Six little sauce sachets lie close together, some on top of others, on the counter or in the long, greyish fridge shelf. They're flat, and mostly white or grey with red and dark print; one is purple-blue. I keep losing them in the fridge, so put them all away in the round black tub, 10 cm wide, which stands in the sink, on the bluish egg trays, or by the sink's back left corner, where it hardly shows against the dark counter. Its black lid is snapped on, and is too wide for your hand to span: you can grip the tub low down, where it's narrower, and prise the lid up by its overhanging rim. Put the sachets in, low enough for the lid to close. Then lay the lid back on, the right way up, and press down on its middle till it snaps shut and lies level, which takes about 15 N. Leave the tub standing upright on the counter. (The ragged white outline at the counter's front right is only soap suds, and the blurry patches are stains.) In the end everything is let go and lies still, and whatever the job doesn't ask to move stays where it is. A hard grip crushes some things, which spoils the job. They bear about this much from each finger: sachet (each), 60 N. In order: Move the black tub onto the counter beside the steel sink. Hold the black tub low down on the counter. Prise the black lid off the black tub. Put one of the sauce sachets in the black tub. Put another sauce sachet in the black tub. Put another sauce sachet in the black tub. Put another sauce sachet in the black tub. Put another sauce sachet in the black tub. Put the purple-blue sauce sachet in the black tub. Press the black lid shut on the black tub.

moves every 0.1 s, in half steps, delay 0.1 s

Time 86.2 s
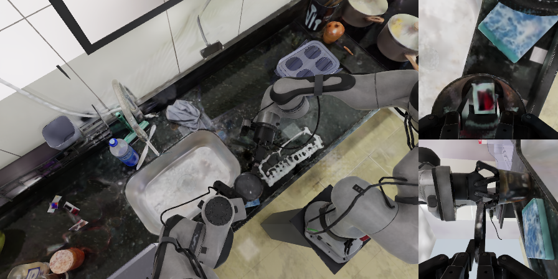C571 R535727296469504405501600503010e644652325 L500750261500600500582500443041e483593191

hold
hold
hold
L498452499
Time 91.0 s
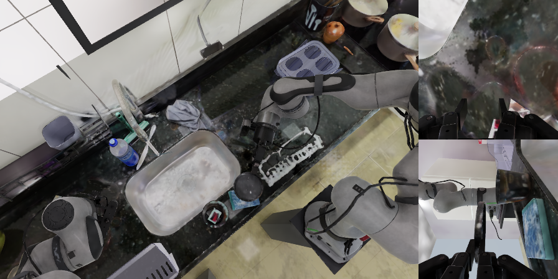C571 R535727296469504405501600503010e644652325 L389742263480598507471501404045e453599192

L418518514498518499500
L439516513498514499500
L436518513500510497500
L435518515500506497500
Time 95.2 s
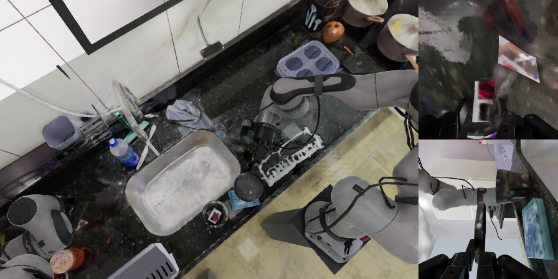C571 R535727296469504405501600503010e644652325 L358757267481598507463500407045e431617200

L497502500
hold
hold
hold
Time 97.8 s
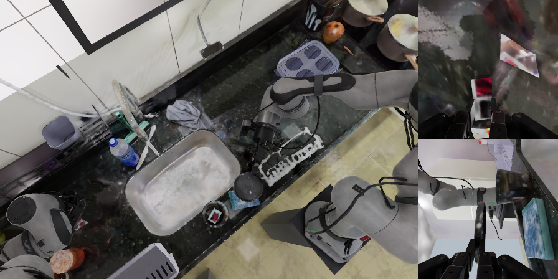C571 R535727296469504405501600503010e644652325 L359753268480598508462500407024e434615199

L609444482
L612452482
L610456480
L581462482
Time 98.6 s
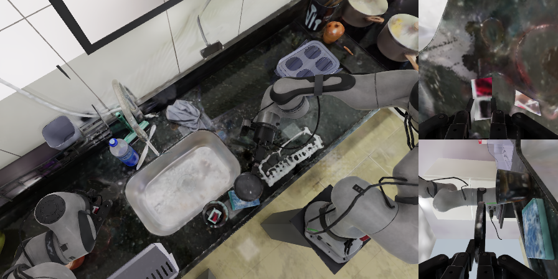C571 R535727296469504405501600503010e644652325 L386745266483598506463499407023e448602194

L574466490503492500490
L580466490503490500490
L593466489501488498490
L574470490501490498490
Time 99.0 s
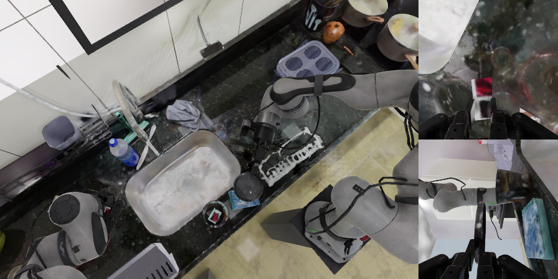C571 R535727296469504405501600503010e644652325 L397744266484599505466500406023e454599192

L578468488501490498490
L581468485501488498490
L592468484500486497490
L574470487500488497490
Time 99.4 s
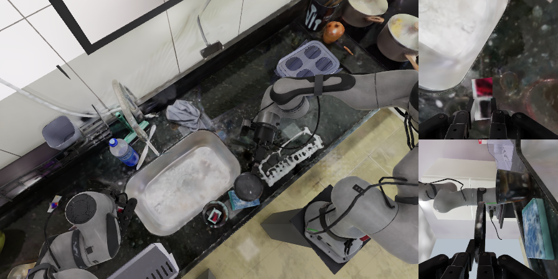C571 R535727296469504405501600503010e644652325 L408742265485599505469500405023e459596190

L578468488500488497490
L581468488501486496490
L592468487501486496490
L574470490502488497490
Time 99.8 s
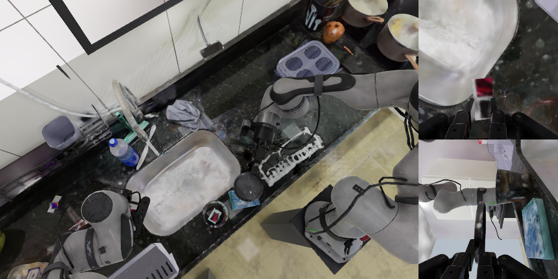C571 R535727296469504405501600503010e644652325 L420740265487599503473500404023e464594187

L578468488502488497490
L581468488501486496490
L592468487501484496490
L573472489501488498490
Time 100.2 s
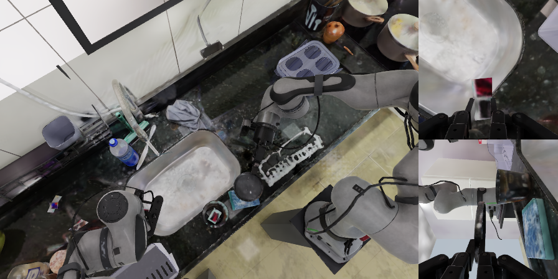C571 R535727296469504405501600503010e644652325 L432739264489599503477500403023e469592184

L576470489501488498490
L578470488500486497490
L591470488501484496490
L572472490502488497490
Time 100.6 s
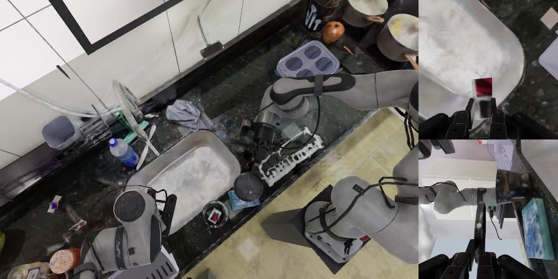C571 R535727296469504405501600503010e644652325 L443737264490600502481500402023e474591181

L574472490502488497490
L578472488502486497490
L588470489501486496490
L570472489501488498490
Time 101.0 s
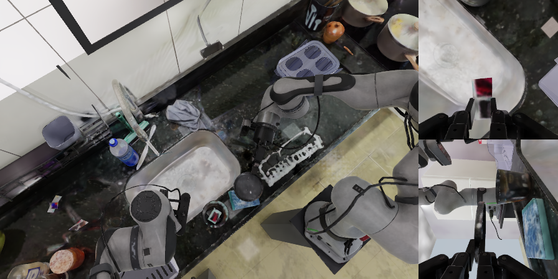C571 R535727296469504405501600503010e644652325 L455735263493600501485500401023e478590178

L572472490501488498490
L577472490501486498490
L588472489501484496490
L570474492501488496490
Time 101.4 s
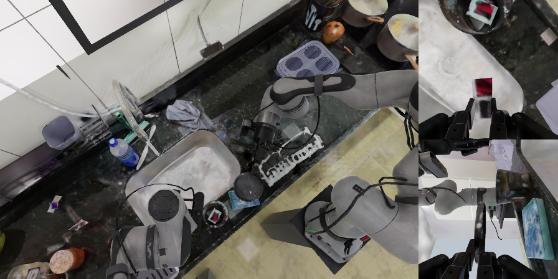C571 R535727296469504405501600503010e644652325 L467734263494600500490500401023e482589175

L572474490502488497490
L574474490501486498490
L587474490501486496490
L570476492501488498490
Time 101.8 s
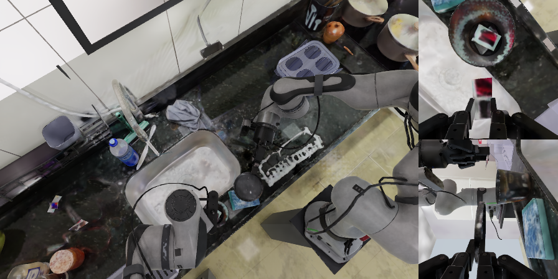C571 R535727296469504405501600503010e644652325 L478732262496600500494499400023e485589173

L572474493502488497490
L572474493502486497490
L573474495501486496490
L569476494501488496490
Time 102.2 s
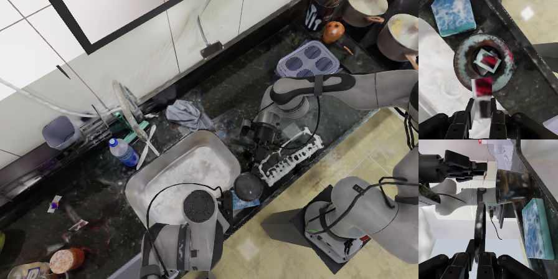C571 R535727296469504405501600503010e644652325 L489730261498600499498499400023e487589171

L548478497501490498490
L533492501501492498490
L523502503501492498490
L520510503501492498490
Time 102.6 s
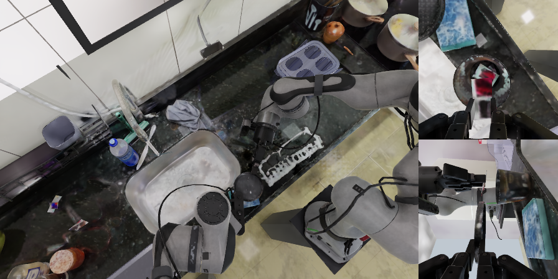C571 R535727296469504405501600503010e644652325 L496730260498600499500499400023e489589169

L522514505500494497490
L521518506502494497490
L518518509502494497490
L518518512504494498490
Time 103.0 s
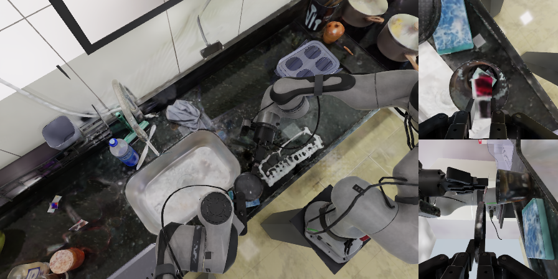C571 R535727296469504405501600503010e644652325 L498732259499600498502498400023e488589171

L516518512504496498490
L514514514
L510510513
L507504513
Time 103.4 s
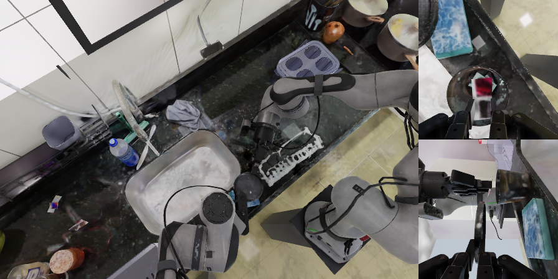C571 R535727296469504405501600503010e644652325 L500734259500600498502498400023e488589173

L504500514504496501490
L503498515504496501490
L503498515504496501490
L504498514
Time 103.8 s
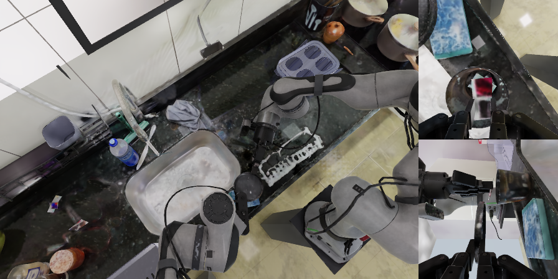C571 R535727296469504405501600503010e644652325 L500735259500600498503498400023e488589174

L503498512
L501500511
L499500507
L498500506
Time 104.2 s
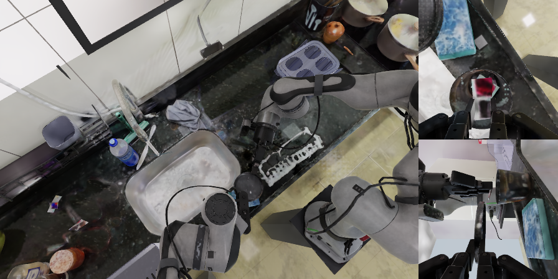C571 R535727296469504405501600503010e644652325 L501734260499600499504499400023e488589174

hold
hold
hold
hold
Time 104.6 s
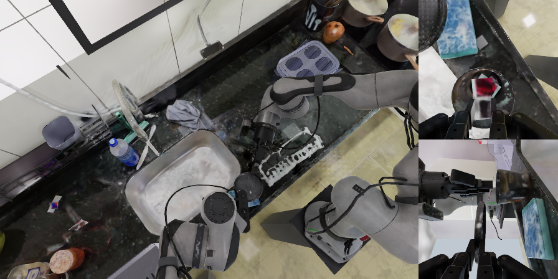C571 R535727296469504405501600503010e644652325 L500735261500600499504499400023e487590175

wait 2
L498524499
L498546499
L498568499
L500582497
L501576496
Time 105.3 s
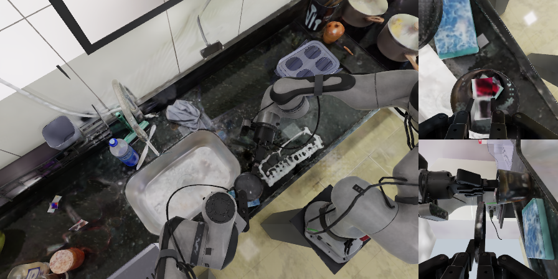C571 R535727296469504405501600503010e644652325 L500739262498600500503500400023e485590180

L502564494
L500540497
L497520500
L498506503501498498514
